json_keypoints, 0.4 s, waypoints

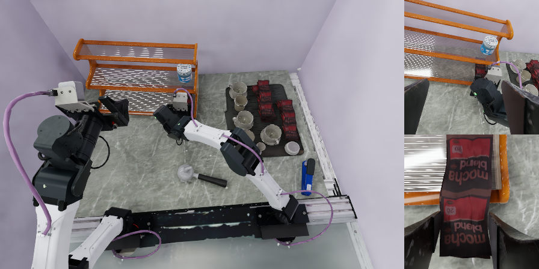R 457 71 64, 85 -16 -51, -17 -99 2, 57. L 276 245 443, 99 -15 -8, -13 -96 24, 88. Camera -100 17 957, 45 -3 -89, -7 -100 0
{"right": {"points": [355.3, 89.4, 124.9, 463.5, 108.5, 63.2, 450.5, 32.9, 64.8]}, "left": {"points": [157.7, 263.2, 452.3, 269.0, 193.2, 455.3, 282.8, 296.9, 429.8]}}

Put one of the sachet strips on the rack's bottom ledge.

{"right": {"points": [387.4, 93.0, 105.5, 492.8, 108.7, 42.9, 485.6, 50.6, 43.6]}, "left": {"points": [157.7, 263.2, 452.5, 269.0, 193.2, 455.5, 282.8, 296.8, 430.0]}}
